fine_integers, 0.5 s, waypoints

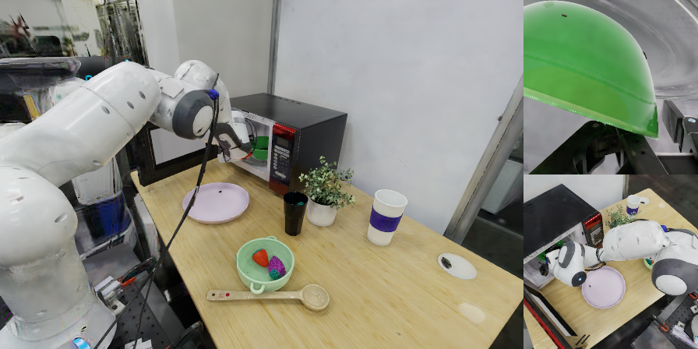R 799 402 109, 85 22 -47, -40 86 -31, 35. Camera 58 -475 598, 59 63 -50, 74 -68 1
79934,40239,10855,-6302,19674,-653,3515

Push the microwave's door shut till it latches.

80078,40108,11455,-6292,19692,-657,3494
